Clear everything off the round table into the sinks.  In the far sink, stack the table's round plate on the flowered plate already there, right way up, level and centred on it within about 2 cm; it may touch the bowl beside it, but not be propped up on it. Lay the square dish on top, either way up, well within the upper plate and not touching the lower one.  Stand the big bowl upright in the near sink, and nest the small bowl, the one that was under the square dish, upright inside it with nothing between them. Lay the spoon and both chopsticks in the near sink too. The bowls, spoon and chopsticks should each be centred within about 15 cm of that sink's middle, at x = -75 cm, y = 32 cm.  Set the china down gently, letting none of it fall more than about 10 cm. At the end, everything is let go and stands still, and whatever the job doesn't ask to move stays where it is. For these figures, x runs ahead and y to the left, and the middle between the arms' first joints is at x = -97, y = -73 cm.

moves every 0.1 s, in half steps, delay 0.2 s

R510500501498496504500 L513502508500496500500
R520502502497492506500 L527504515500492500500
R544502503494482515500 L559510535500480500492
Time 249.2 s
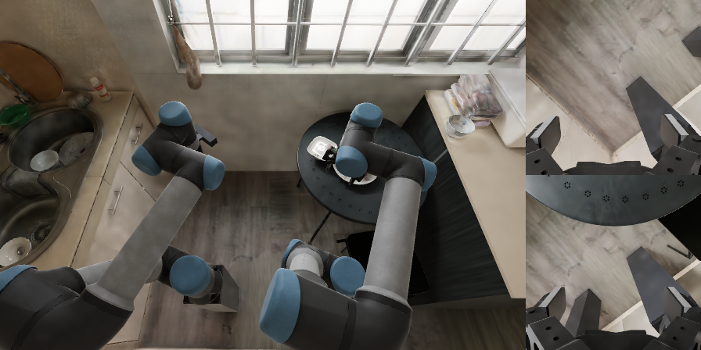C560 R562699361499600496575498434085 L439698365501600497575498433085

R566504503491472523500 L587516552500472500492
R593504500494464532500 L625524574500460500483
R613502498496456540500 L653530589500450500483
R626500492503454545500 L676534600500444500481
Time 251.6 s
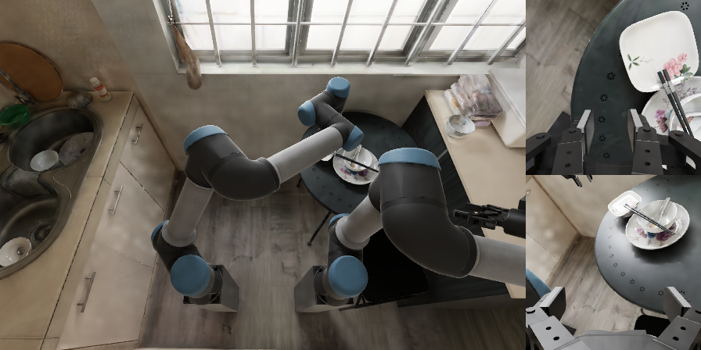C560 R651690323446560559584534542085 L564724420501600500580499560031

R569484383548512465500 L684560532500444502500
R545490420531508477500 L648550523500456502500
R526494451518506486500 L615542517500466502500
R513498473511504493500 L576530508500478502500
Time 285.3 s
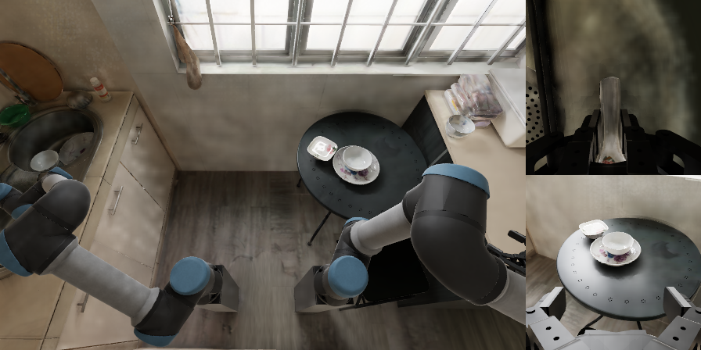C560 R665686301463547580591500542085 L260782353505600499591495541016

L501508492
L501504492
L501502494
hold
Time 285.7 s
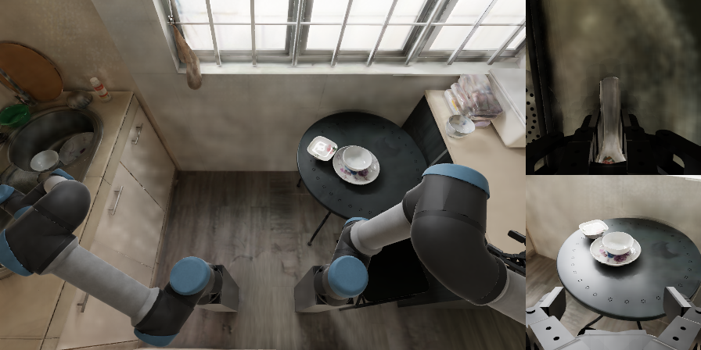C560 R665686301463547580591500542085 L259784352505600499591495541016

hold
hold
hold
hold
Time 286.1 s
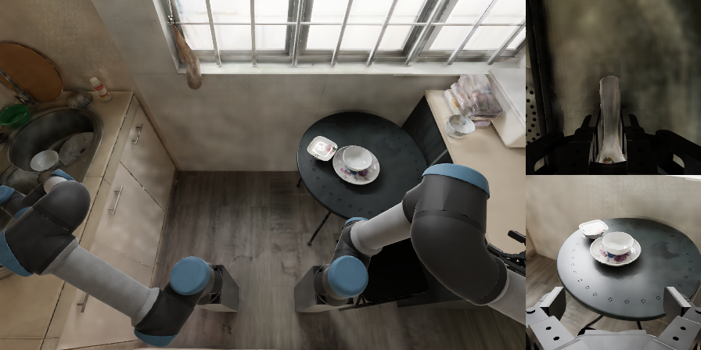C560 R665686301463547580591500542085 L260784352505600499591495541016

L500498502500500500515
L500498502500500500515
L500498502500500500515
L500498502500500500515
L500484502500500500514
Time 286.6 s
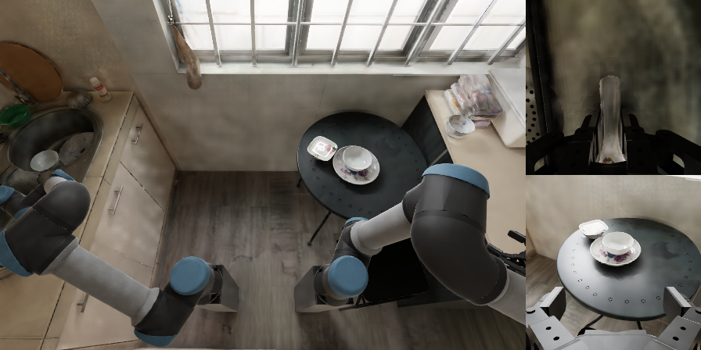C560 R665686301463547580591500542085 L260784352506600499591495541016

L498468502
L498430502
L496394504
L503348506
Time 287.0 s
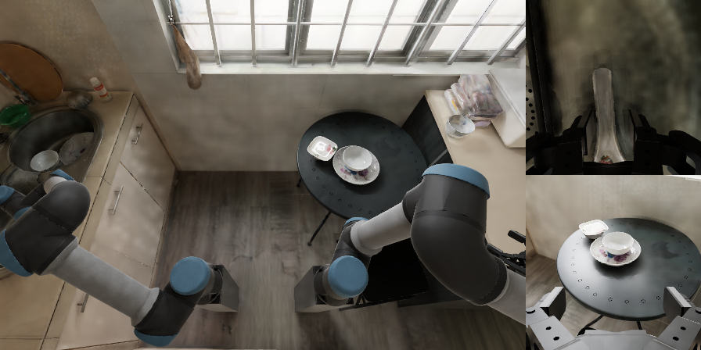C560 R665686301463547580591500542085 L260784351506600499591495541031

L509314507
L525288509
L537272510
L567284515
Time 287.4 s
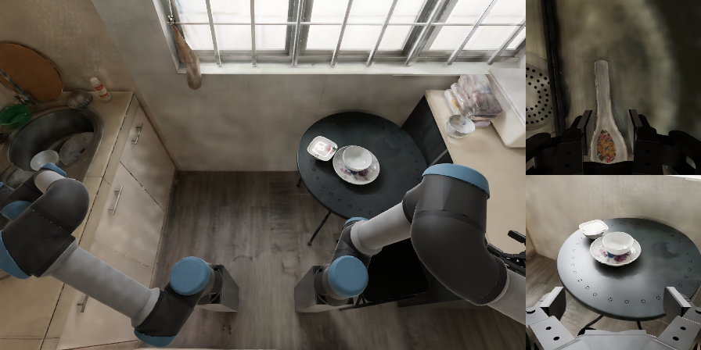C560 R665686301463547580591500542085 L260769351507600498591495541031

L592302520
L636344527504500500500
L672382531
L705418537504500496500
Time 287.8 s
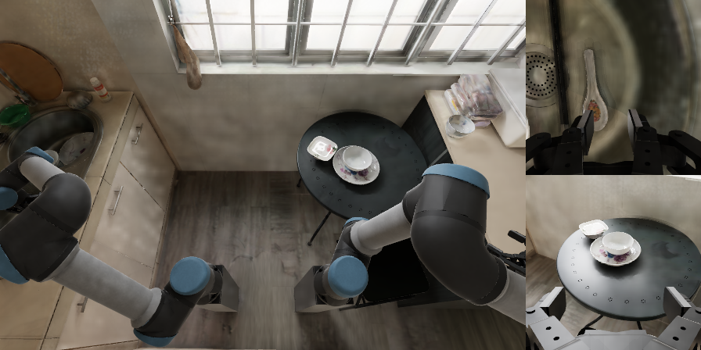C560 R665686301463547580591500542085 L267745353506600498591495541031

L727444539
L741460543
L747470543504500496500
L751476542
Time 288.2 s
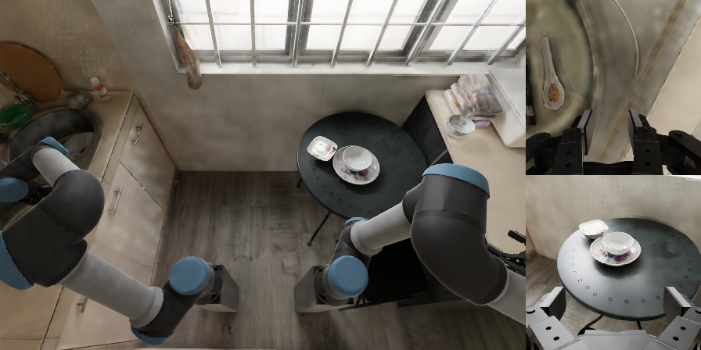C560 R665686301463547580591500542085 L290734356507600499591493541031

L751478542504498496500
L751480542504498496500
L751480542504498496500
L751482542504500496500
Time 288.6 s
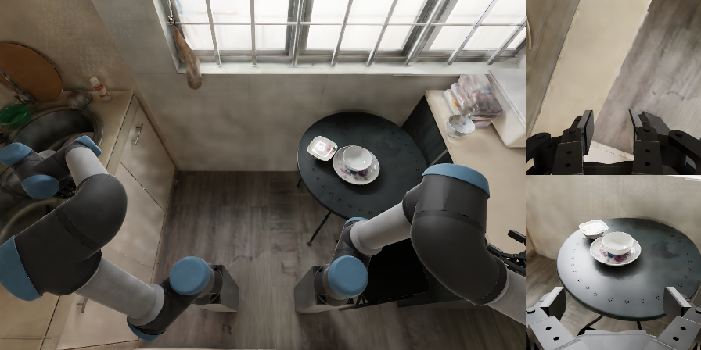C560 R665686301463547580591500542085 L319731361509600500591492542031

L751484544504500496500
L753486544505500494500
L752488546505500494500
L752490548505500494500
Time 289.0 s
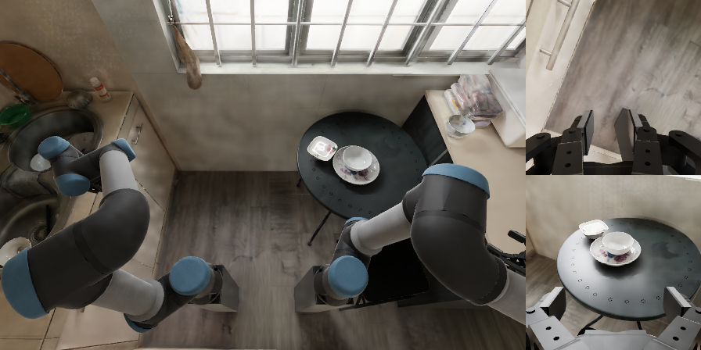C560 R665686301463547580591500542085 L349729367511599502590490542031

L750492550505500494500
L750496552505500494500
L750498552505498494500
L750500554505498494500
